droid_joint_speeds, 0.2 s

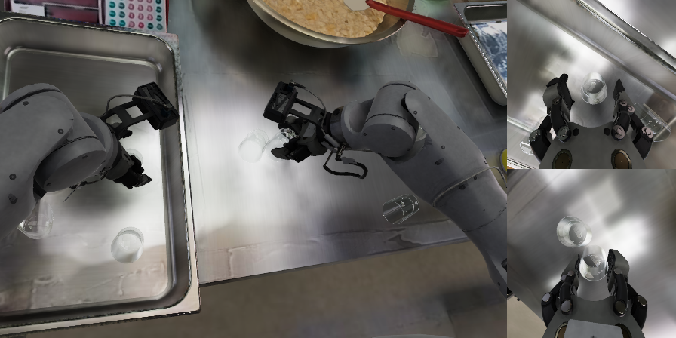R joints -38 -58 37 -85 -39 -19 65, 491 -84 37, 25 43 -87, 86 -51 0, 47. L joints 40 -36 -32 -101 32 -16 -56, 443 199 51, 29 -33 -90, -82 -57 -6, 75. Camera 151 196 704, 37 -29 -88, -11 -96 26

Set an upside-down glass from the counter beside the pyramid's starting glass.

[-0.01, 0.01, 0.00, 0.00, -0.01, 0.00, -0.01, 0.66, 0.02, -0.03, 0.02, 0.05, 0.03, -0.02, 0.03, 0.48]
